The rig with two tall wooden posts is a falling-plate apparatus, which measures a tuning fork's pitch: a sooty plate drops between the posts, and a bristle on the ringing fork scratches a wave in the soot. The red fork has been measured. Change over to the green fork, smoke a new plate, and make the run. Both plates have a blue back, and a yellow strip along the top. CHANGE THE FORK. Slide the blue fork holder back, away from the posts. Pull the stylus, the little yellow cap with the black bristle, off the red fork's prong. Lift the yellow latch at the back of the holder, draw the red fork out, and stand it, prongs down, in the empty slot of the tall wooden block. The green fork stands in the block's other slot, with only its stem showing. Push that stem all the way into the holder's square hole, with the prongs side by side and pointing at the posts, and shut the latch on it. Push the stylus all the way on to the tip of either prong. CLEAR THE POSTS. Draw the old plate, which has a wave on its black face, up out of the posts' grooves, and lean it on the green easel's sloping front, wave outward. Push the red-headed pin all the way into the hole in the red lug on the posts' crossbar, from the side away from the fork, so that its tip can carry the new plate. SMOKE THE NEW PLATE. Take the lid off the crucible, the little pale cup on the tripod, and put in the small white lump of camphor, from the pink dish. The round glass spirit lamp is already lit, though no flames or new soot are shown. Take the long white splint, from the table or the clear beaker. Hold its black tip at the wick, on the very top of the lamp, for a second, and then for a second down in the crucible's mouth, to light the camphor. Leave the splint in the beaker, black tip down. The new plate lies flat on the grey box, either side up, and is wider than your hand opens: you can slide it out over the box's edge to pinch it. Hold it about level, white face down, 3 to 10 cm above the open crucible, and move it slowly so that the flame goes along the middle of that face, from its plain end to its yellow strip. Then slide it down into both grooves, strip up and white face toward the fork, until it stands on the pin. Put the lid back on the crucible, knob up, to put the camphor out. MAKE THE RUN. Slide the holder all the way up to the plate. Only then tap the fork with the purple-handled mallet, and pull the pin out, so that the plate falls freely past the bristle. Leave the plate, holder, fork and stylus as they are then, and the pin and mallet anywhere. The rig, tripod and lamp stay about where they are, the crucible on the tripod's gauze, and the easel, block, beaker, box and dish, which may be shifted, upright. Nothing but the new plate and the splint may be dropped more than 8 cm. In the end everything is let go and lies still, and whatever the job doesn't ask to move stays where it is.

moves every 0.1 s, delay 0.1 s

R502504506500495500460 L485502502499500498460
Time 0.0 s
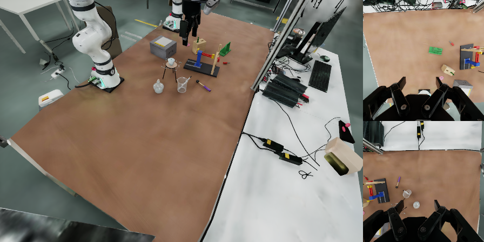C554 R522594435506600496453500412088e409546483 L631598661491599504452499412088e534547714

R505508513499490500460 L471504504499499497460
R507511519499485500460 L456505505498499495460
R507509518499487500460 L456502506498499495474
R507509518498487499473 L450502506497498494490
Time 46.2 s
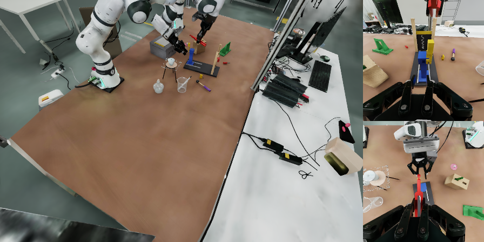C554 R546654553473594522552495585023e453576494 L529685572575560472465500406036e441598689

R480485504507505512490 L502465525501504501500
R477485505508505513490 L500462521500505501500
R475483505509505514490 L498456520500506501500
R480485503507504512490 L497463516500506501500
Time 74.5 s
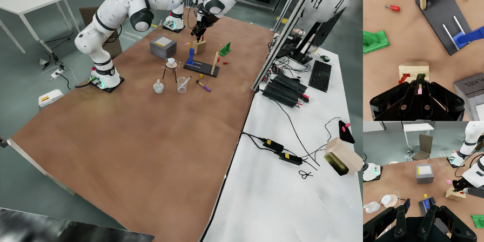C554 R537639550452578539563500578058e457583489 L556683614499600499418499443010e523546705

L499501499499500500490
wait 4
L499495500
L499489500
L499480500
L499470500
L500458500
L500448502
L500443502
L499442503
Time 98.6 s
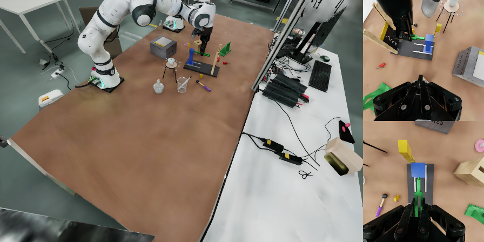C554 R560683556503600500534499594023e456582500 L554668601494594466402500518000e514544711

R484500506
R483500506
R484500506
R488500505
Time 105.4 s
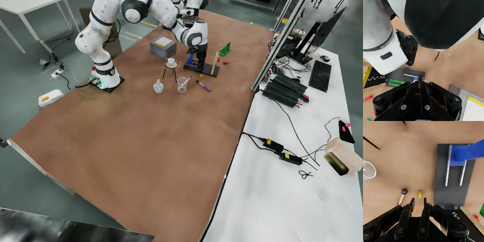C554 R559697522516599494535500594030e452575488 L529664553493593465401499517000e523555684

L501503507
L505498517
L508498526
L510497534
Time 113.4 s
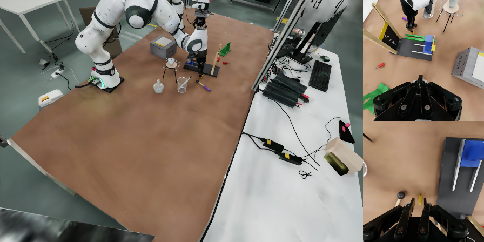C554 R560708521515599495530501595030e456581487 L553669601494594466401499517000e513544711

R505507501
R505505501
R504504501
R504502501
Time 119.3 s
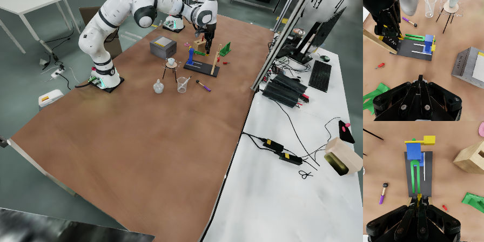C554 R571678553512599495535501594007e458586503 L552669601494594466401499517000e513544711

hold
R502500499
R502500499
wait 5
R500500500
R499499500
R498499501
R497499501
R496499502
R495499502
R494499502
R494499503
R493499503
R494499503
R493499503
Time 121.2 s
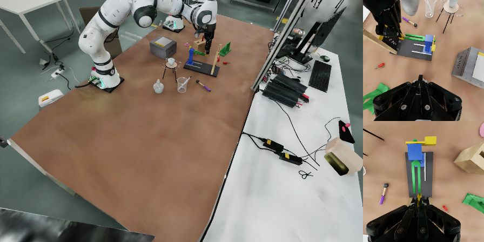C554 R571678553512599494534501594007e458585503 L552669601494594466401499517000e513544711

R493499503
R492499504
R492499504
R493499504
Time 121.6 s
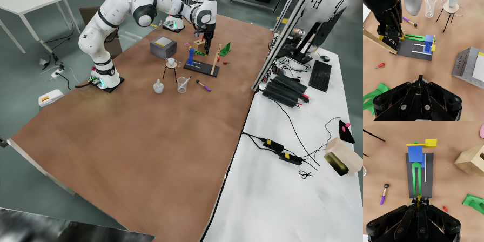C554 R570678554512599494534501594007e457584503 L552669601494594466401499517000e513544711

R494499503
R496499502
R496500502
R497500502501502499493
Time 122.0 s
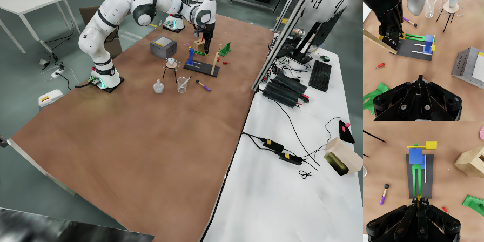C554 R569678554512599494533501594007e457584503 L552669601494594466401499517000e513544711

R497500502501502499493
R497499502
R497499501
R498499501
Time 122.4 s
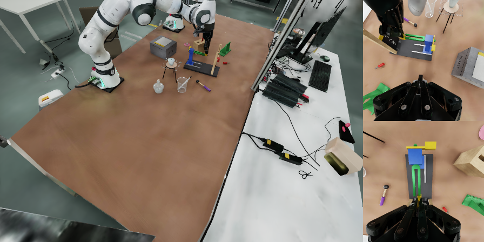C554 R568678554513599495535501594007e456583503 L552669601494594466401499517000e513544711

hold
hold
hold
hold
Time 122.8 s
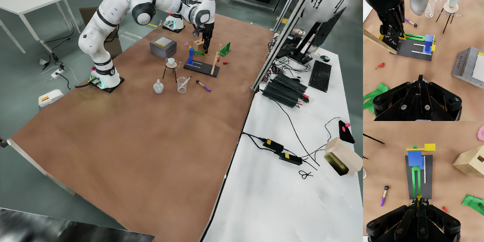C554 R568678554513599495535500594007e456582502 L552669601494594466401499517000e513544711

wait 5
R500501501
R498501501
R496501502
R494501502
R493500501
R492499500
R493499499
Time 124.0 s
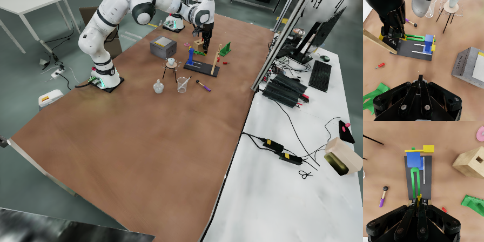C554 R567678556513599496535500594007e456582502 L552669601494594466401499517000e513544711

R494499499
R496500498
R496500498
R496500498
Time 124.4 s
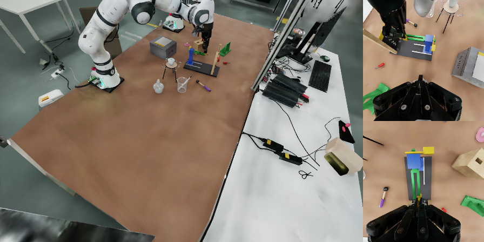C554 R567678556513599496535500594007e455581502 L552669601494594466401499517000e513544711

R496500498
R497500499
R497500500
R497501500
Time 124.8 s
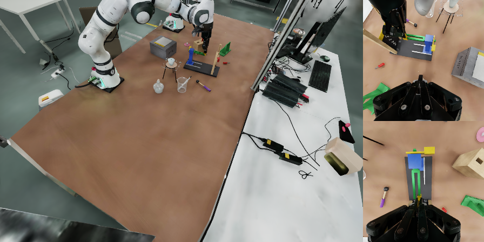C554 R566678555513599495535500594007e455581502 L552669601494594466401499517000e513544711

R497501500
R497501500
R497501501
R497501501
R497501501
R497501501
R497501500
R497501501500501501523
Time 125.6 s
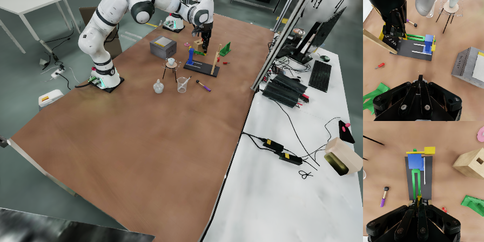C554 R566678555514599495535500594007e455580502 L552669601494594466401499517000e513544711

R497501500500501501523
R497501500500501501523
R501499500500500500513
R507496498
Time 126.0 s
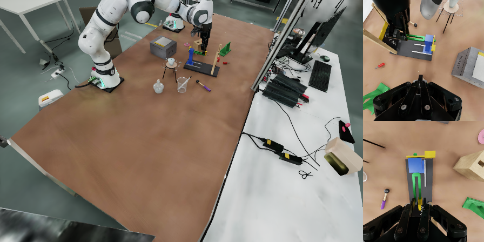C554 R564679556512599494535501593030e455580502 L552669601494594466401499517000e513544711

R508495498
R508497498
R508498498
R506500499
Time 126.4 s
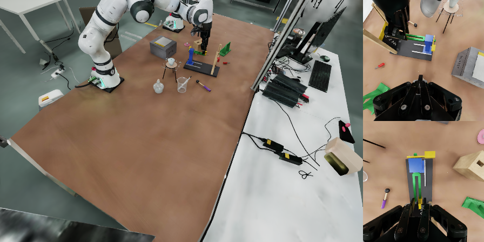C554 R564678555513599494536501593030e454580502 L552669601494594466401499517000e513544711

R505501500
R503502502
R500488503
R497474504
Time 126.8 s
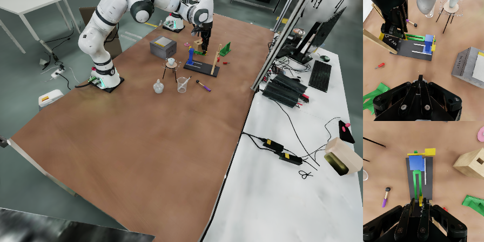C554 R565677554513599494536501593030e454579502 L552669601494594466401499517000e513544711

R497462502502502500500
R495453500504504500500
R497452491507511499500
R500455483509516499500
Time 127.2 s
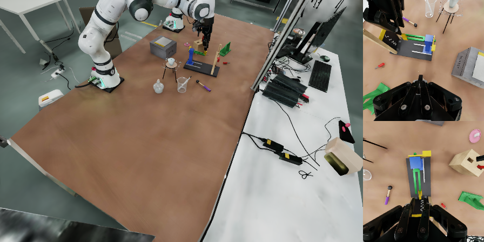C554 R567666555514599497540498592030e452577501 L552669601494594466401499517000e513544711

R503465476512521499500
R503475474513524500500
R503485474514525500500
R503491476514525500500
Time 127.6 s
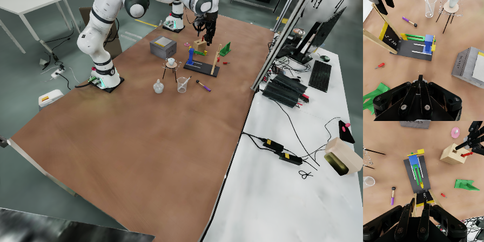C554 R570655545515599506562486577030e450572496 L552669601494594466401499517000e513544711

R502495481513523500500 L505488492500501500528
R501496484512520500500 L510476485500502500528
R500496487511518500500 L514466478500502500527
R500496488510518501500 L519463470500503501514
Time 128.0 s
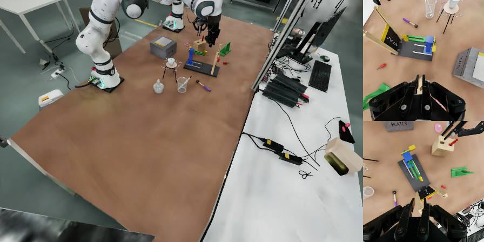C554 R573654539516598514576479562030e449571492 L555663598495594466402501518027e513544711

R500497487510518501500 L522464466500503502500
R500497487510517501500 L523470464500503502500
R501499486510517501500 L525477460500504502500
R501499485510518501500 L527485455500504503500
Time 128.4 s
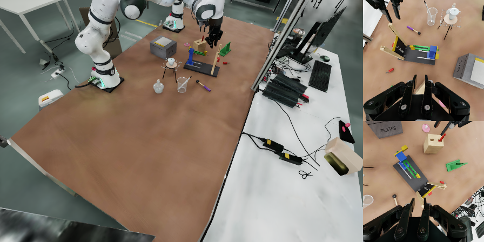C554 R575654534517596520585475546030e449571489 L561651591495594465402503521027e515544710

R501500485510518501500 L528491452500504504500
R501500485511518502500 L530497448500504504500
R501501485511517502500 L532500446500505504500
R502502485510517503500 L532501446500505504500
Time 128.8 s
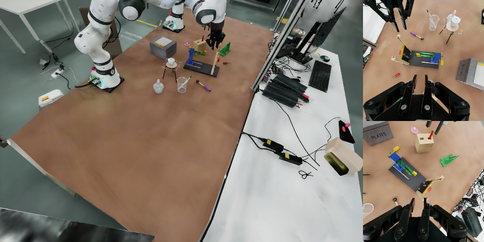C554 R577654529518595527592474529030e449571486 L568647580494594465403503524027e522547704

R503503486510517503500 L532504445500505504500
R504504487511518503500 L533506445500504504500
R505506487511517503500 L533508446499504504500
R507509486511518503500 L532514445499504503500
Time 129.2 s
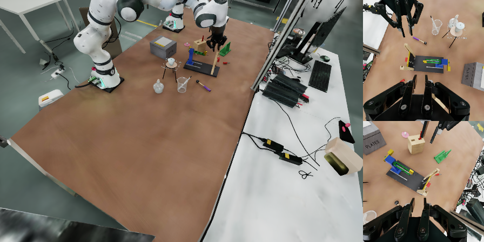C554 R578654524519593533596476512030e448572483 L576645568492593464404502527027e532552696

R508511485512518504500 L532519445500505503500
R509512486512517504500 L529522447500505503500
R510513486512517504500 L527530448500505503500
R511513486512517504500 L526538450500505502500
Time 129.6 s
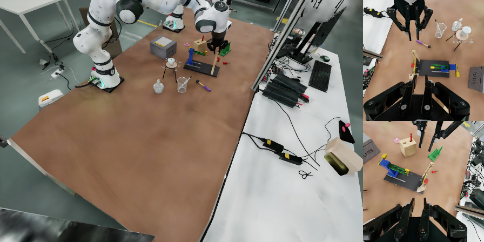C554 R580656519520590538598480496030e449573480 L583647559490593464405501530027e539559688

R511512487512517504500 L524543453500505502500
R513517485513518505500 L517536464500504502500
R514520485513519506500 L511526474500504501500
R514519487511516505500 L506517482500504500500
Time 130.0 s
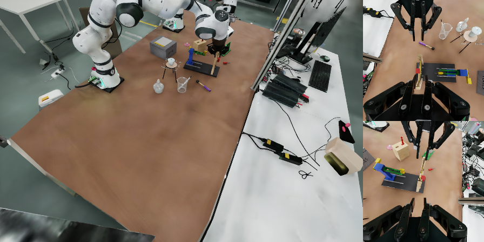C554 R581660514521587544597487479030e450575477 L588655550488592464405499531027e546567681

R514519489510514504500 L503511488500504500500
R513517492509512503500 L502509491501504500500
R512514494508510503500 L502510492501504500500
R511512495506509502500 L502510491500503500500
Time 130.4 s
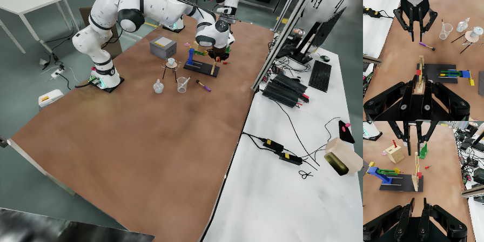C554 R583666510522585548595494468030e452579474 L589655549487593465405499532027e547570679

R511510496506508502500 L502509491
R510509497505508501500 L502506494
R509509496505507501500 L502502497
R509509496505507501500 L501498499
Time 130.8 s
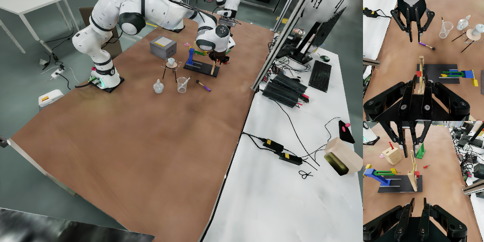C554 R584669509522584550593497463030e453581473 L589659547486593465406499534027e547572676

R508508496504506501500 L500496501
R508506497503505500500 L499496502
R508504499503505500500 L498497502
R507502500503504500500 L498498503
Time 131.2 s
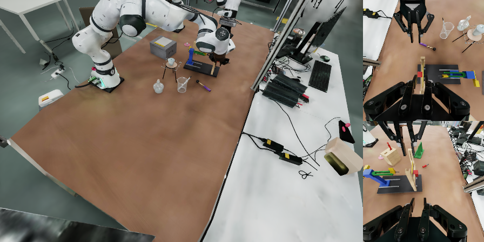C554 R584670508522583551592499461030e454582472 L590658546487592464406500534027e548573676

R507501500502504499500 L498498503
R507501500502503499500 L498498503
R506501500502503499500 L498498503
R505502500502503500500 L498498503
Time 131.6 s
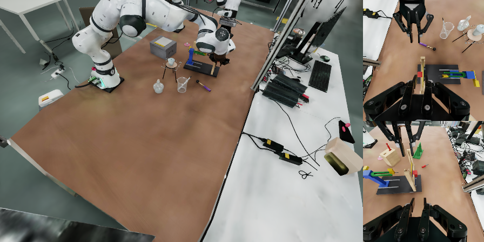C554 R585670508524582551591499459030e454583472 L590658546487592464406500534027e548573676

R504502501 L498498503
R503501501 L497499503
R501499501 L497500503
R500498502 L498501503
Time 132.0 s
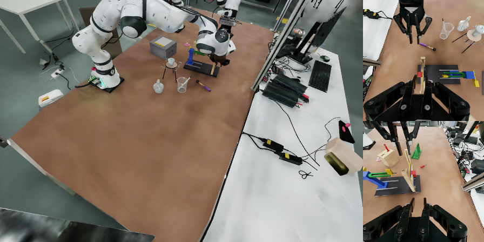C554 R586671508524582552591500458030e454583472 L590657546487592464406500534027e547572676

R500498501 L498501503
L499501502
hold
hold
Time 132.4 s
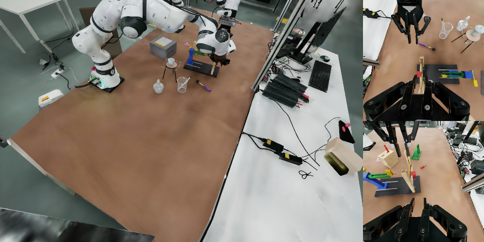C554 R586670508525582552591500457030e455583472 L589658547486593465406499534027e547572677

hold
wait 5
L498514494
L496527489
L496528487
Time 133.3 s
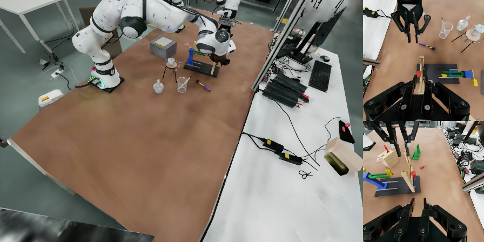C554 R586670508525582552590500457030e454583472 L589659548486593465406499534027e547572676

L496534483
L497535480
L498534479
L500528480
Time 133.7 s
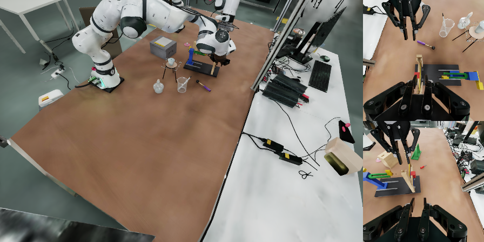C554 R586670508525582552590500457030e454583472 L586669546485592465406498534027e548575674

L501524481
L503519482
L505517482
L505516482
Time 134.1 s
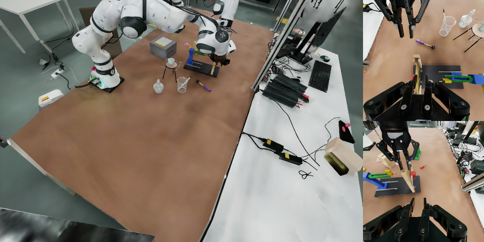C554 R586670508525582552591500457030e454583472 L585673544484592465406497534027e549577673

L506516482
L506515483
L506515483500501497500
L507515483500501497500
